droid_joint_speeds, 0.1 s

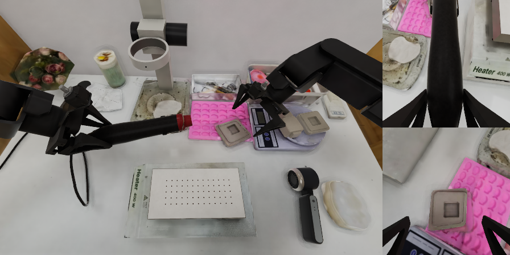R joints -51 38 58 -81 -51 82 43, 476 -131 85, -27 56 -79, 89 45 1, 99. L joints 82 -75 -108 120 61 -31 -24, 391 210 152, 10 -65 -75, -99 -15 0, 47. Torso joints 80. Base. Camera 218 25 485, 50 0 -87, 0 -100 0

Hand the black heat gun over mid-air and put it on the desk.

[0.01, -0.02, 0.00, 0.01, -0.02, 0.00, 0.00, 0.00, -0.11, -0.65, 0.00, -0.25, -0.33, -0.28, 0.40, 0.72, 0.000, 0.000, 0.000, 0.00]
